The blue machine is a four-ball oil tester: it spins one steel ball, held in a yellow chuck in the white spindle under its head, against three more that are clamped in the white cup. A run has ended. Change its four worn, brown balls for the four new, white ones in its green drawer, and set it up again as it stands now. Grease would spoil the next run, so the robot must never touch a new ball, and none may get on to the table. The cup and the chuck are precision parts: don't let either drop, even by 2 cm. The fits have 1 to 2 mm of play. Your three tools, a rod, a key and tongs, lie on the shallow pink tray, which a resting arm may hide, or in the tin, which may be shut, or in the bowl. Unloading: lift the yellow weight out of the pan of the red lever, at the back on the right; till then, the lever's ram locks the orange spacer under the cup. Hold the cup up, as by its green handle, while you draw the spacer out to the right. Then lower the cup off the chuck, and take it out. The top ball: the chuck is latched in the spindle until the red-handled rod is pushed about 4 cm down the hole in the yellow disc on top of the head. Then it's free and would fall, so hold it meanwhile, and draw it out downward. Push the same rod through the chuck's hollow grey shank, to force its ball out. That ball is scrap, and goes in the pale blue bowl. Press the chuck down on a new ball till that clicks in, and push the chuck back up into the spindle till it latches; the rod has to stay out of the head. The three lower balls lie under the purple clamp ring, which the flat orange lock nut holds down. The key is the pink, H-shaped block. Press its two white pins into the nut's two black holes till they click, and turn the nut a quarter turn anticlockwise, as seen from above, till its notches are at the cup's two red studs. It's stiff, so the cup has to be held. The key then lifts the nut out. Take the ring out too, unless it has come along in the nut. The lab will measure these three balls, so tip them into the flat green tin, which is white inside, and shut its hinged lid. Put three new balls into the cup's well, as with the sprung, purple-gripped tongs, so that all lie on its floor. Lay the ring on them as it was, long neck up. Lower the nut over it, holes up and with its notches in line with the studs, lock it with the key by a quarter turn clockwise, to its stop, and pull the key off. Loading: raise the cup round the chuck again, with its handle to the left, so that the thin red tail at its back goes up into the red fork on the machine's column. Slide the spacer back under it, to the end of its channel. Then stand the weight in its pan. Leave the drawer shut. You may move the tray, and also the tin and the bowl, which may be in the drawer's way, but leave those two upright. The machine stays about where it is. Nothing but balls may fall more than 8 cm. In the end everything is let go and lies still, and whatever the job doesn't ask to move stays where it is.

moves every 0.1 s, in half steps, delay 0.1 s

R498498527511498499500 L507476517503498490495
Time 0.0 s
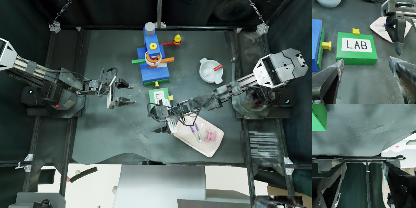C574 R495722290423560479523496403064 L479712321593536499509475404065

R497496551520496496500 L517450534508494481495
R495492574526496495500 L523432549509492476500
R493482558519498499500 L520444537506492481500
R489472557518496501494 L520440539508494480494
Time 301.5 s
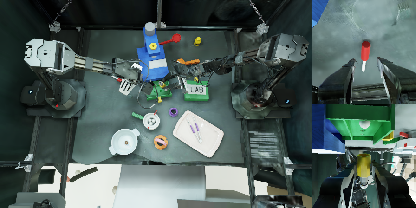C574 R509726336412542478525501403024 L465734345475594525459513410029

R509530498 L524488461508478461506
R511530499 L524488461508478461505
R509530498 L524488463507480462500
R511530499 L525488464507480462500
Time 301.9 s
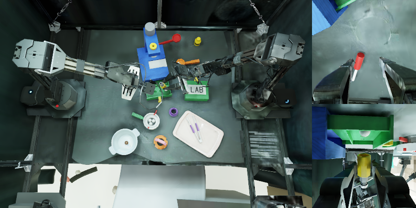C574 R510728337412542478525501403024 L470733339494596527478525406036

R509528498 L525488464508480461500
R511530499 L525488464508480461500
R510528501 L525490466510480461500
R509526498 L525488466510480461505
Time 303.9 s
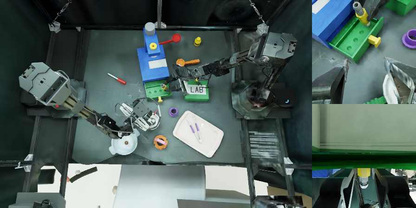C574 R512734337412543478525500403024 L494725312551549570576512436050

L511488484507494483500
L509490484505494485500
L511488484505494485500
L512490483505494485500
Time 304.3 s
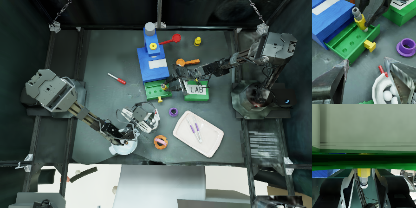C574 R512734337412543478525500403024 L496725310551543574580507441050

L510488480505494483500
L510488480505492483500
L507490485503496489500
L503490490504498493500
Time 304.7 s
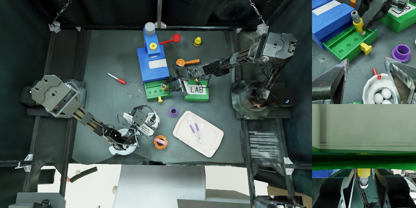C574 R512734337412543478525500403024 L498724308551537578583501445050

L502492494
L502494494
L500492494
L500492492
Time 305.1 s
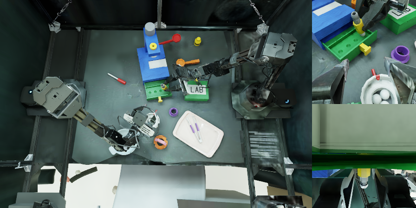C574 R512734337412543478525500403024 L498724308550536578584501446050

L500494494
L501496496
hold
hold
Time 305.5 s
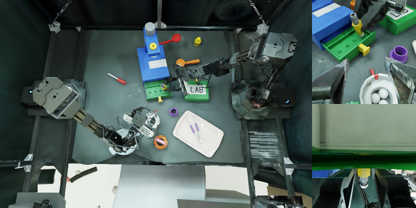C574 R512734337412543478525500403024 L498723308551535578583501445050

hold
R502502501
R504506499
R506508502
R506508502
R503508503
R503506505
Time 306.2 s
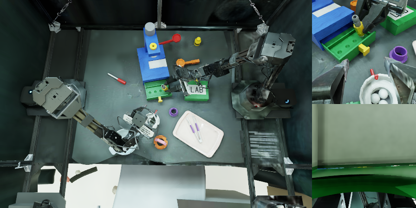C574 R513735336413543477525500403024 L498723308551535578583501445050

R503508505
R503508505
R503508505
R505510504
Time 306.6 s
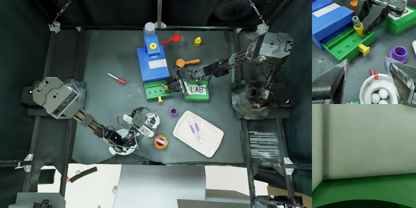C574 R513736337412542477525500403024 L498723308551535578583501445050

R505510504
R506510502
R506510502
R508512502
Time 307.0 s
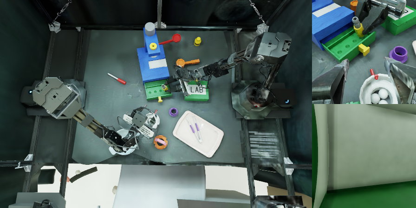C574 R513737337412542477525500403024 L498723308551535578583501445050

R508514500
R508514502
R508512502
R508510502
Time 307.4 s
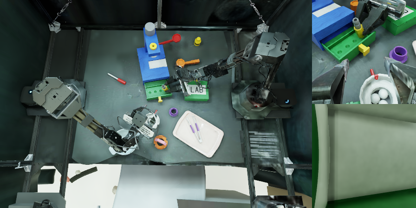C574 R513738337412542477525500403024 L498723308551535578583501445050

R506506502
R506506502
R506506502
R505506504
R504506501
R504506501
R504504501
R504504501
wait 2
R504504501
R504504501
hold
R504504501
hold
R502504501
R500498500
R496490499
R494486498498500499490
R492482498
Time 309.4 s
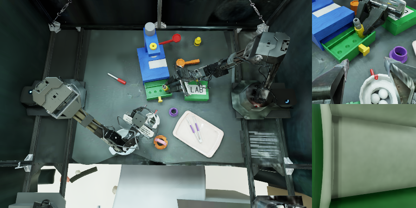C574 R513738337412542477525500403024 L498723308551535578583501445050

R488470498
R482460497
R476444495
R469430493502500507490
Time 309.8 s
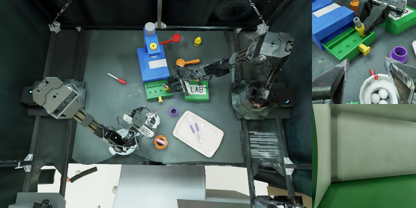C574 R514737337414546478524497403024 L498723308551535578583501445050

R462418493502498509490
R460412488503496511490
R465430492503496511490
R471448491503496511490
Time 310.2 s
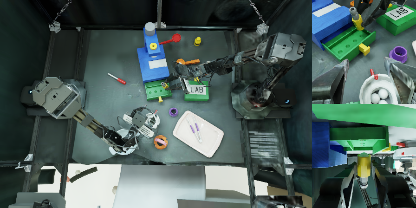C574 R512730337414547478523497403024 L498723308551535578583501445050

R475460493501498511490
R476462491501498511490
R475462493501498511490
R476462491501496511490
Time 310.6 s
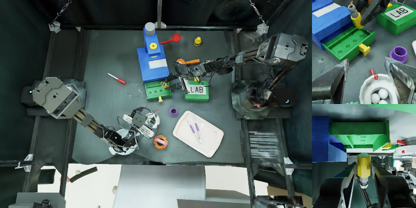C574 R511728337414546478523498403024 L498723308551535578583501445050

R483470493500498508490
R489482497
R494488498
R498496499
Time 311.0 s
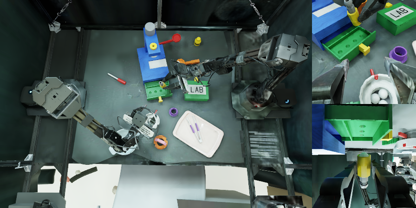C574 R509725336413543478524499403024 L498723308551535578583501445050

hold
hold
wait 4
R514480517500504506490 L494494527506502495500
R529460534500508513490 L488490555511502491500
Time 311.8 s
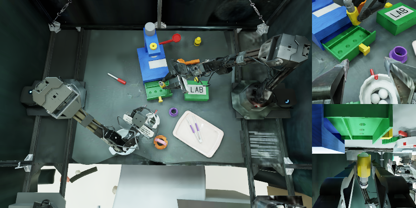C574 R509723336412542477524499403024 L498723308552535578583500445050

R544452547502512515490 L482490574516502488500
R549456559502514515490 L480490586520500489500
R549462559502514515490 L478490587520500489500
R549464561502514515490 L479488584520500489500
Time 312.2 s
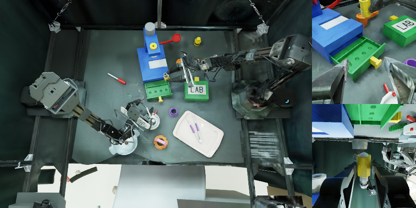C574 R514713343407532483519502402024 L495721318556524580582499443050

R536478567499510516490 L479488585522500488500
R521490575497508516490 L476490587522500488500
R514500579495508515490 L477490585520500489500
R491522572495502511490 L477490583520500489500
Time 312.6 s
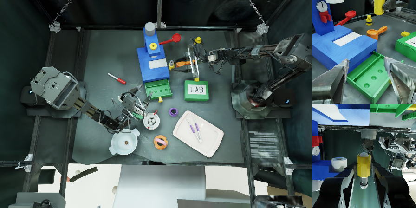C574 R519707355403521488513504401024 L492718332558510581581498442050

R472540567493498510490 L475492584522500490500
R461546561493496508490 L475492582521500492500
R455552547494496507490 L479502554515500498500
R456552537494496505490 L485508529508498502500
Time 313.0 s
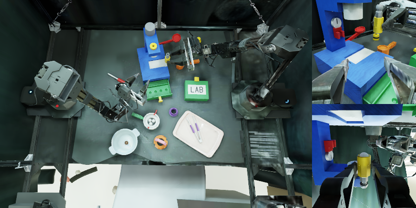C574 R513711365402513486514501401024 L489715345559496581581497441050

R461548526495496503490 L491512510505500504500
R463532512 L493514504505500506500
R464520502 L493514504503498505500
R467514492 L492516506503498505500
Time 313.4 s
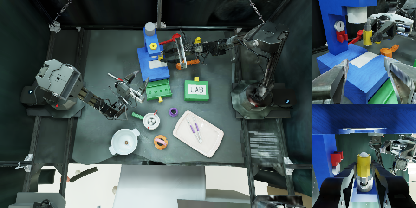C574 R505716369402510484516499401024 L489715347559495581581497441050

R473514492 L494512505
R482512497 L495506503
R487514500
R487510502
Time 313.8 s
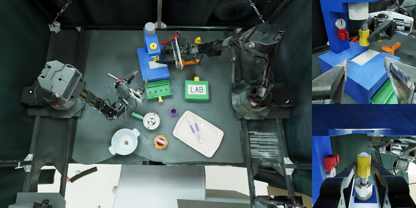C574 R501716368402510483517500401024 L488716347558495581581499441050

R486512498
R484508497
R488510498
R492510498
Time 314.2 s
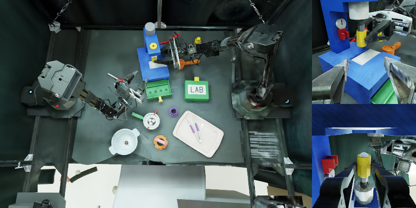C574 R498716367402510483517500401024 L488716347558495581581499442050

R498510501
R499510502
R499514502
R499512502
R502512501
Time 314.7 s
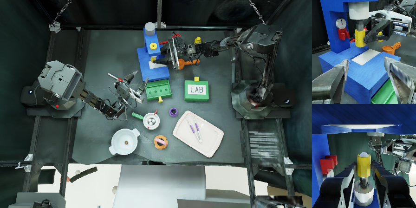C574 R498716367402510483517500401024 L488716347558495581581499442050

R502508501
R502506501
R500504500
hold
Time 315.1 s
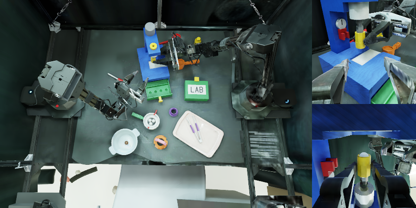C574 R498717368402511484516499401024 L488716347558495581581499442050

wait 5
R502498501499500498490
R502496501
R500490500
R500486500
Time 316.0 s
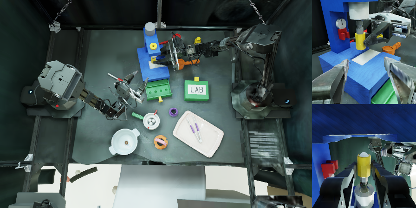C574 R498718367402512483516498401024 L488716347558495581581499442050

R500482500
R500480500
R499476502
R500472500
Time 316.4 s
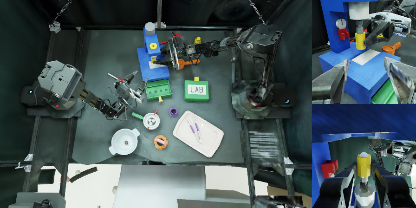C574 R498718367402513483516497401024 L488716347558495581581499442050

R500470500
R499470502
R501472502
R500476500
